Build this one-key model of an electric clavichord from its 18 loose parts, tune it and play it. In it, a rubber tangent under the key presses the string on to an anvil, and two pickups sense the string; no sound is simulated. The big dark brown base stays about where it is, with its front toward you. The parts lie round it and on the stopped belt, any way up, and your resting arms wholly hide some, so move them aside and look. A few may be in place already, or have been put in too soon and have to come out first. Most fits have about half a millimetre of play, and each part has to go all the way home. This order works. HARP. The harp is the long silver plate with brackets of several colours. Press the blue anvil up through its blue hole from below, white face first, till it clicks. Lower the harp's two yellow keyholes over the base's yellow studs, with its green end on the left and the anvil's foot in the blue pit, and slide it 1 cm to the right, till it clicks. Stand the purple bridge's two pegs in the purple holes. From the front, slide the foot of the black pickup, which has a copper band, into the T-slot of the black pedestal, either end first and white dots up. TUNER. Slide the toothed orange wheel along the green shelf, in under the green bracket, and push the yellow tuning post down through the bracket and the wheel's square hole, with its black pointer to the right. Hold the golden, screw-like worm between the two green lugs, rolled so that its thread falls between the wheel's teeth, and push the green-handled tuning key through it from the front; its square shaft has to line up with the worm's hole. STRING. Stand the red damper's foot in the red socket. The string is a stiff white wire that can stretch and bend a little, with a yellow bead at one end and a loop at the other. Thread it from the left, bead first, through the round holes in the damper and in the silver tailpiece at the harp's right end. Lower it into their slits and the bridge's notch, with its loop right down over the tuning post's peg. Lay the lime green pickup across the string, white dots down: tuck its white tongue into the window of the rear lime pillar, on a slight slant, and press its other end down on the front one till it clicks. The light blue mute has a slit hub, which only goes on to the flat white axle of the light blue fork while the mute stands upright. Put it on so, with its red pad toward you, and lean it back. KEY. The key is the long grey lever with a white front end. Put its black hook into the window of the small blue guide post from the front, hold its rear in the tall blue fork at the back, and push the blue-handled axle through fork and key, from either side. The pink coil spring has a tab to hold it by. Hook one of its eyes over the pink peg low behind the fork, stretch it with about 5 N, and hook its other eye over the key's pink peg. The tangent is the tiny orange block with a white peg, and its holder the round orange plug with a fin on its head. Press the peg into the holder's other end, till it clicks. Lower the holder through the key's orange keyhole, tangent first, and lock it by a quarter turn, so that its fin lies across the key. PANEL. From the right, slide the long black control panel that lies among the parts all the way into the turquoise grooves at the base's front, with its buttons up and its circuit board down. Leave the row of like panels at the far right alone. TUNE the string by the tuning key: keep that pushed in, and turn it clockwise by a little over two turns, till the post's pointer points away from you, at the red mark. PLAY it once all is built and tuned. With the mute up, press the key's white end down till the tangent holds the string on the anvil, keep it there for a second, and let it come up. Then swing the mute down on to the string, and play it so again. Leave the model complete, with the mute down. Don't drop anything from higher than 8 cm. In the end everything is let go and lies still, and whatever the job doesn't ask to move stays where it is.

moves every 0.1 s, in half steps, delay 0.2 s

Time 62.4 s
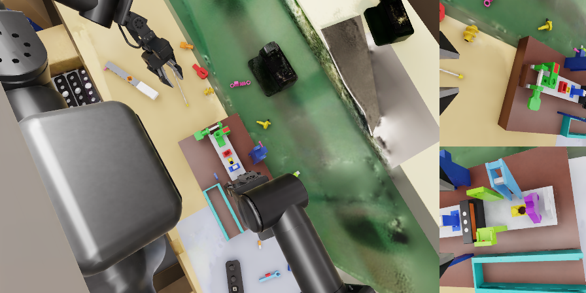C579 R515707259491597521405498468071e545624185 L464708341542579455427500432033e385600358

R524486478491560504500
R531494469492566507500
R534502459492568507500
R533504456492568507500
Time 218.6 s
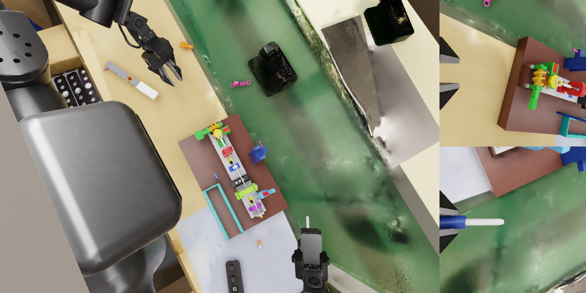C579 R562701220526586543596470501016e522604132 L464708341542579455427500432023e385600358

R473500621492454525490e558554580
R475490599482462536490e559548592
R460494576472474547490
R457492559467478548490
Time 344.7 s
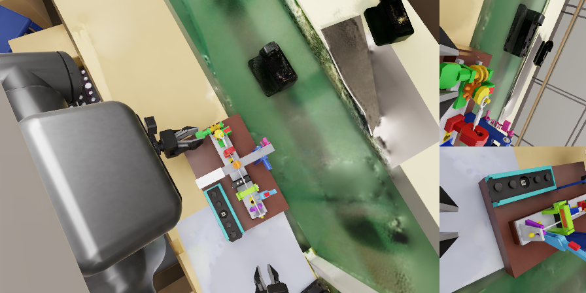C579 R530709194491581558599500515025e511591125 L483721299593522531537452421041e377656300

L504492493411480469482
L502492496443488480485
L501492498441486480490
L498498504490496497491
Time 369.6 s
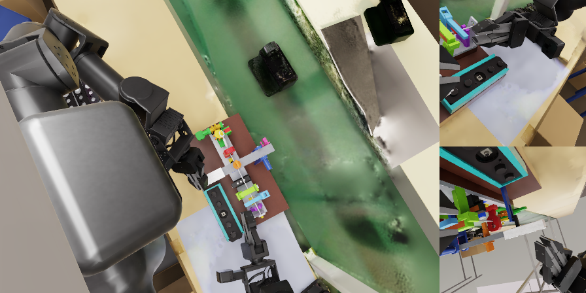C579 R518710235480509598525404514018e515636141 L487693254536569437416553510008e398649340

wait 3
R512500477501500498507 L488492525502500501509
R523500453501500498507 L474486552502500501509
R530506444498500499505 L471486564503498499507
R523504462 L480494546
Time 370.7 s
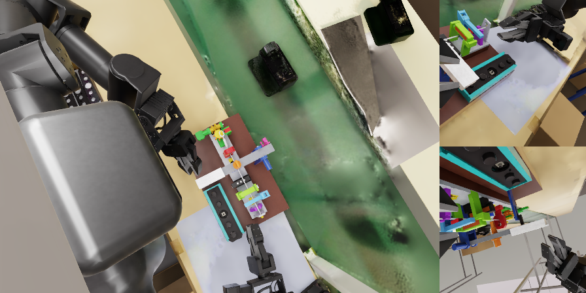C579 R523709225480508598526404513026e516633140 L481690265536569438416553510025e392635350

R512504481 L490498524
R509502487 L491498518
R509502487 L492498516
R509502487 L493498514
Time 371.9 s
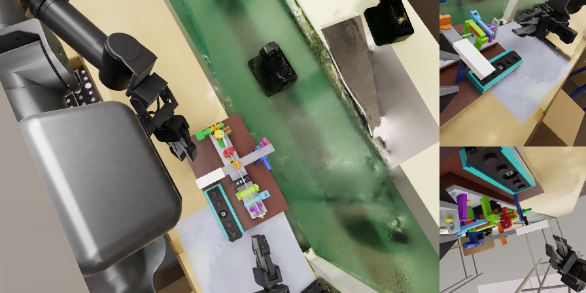C579 R527710217480508598526404513029e516632140 L477688274536570438416553510030e391621356

hold
hold
hold
hold
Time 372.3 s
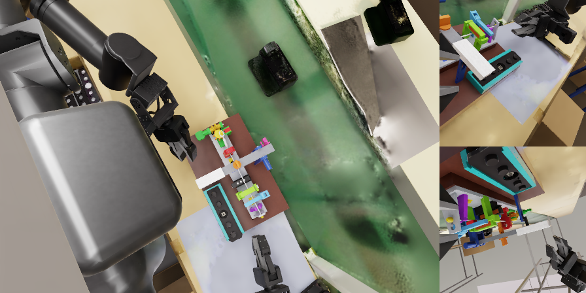C579 R527710217480508598525404513029e516632140 L477688274536569438416553510030e391621356

hold
hold
hold
hold
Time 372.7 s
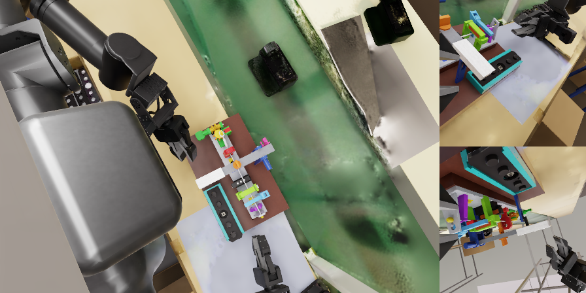C579 R527710217480508598525404513029e516632140 L477688274536569438416553510030e391621356

hold
hold
hold
hold
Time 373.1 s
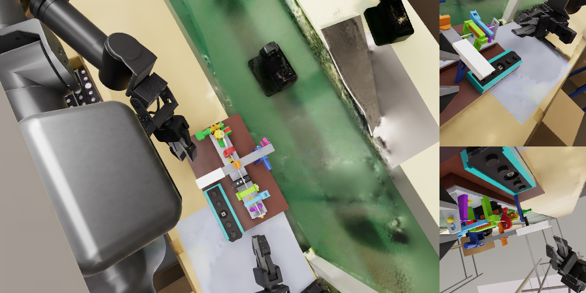C579 R527710217480508598525404513029e516632140 L477688274536569438416553510030e391621356

done
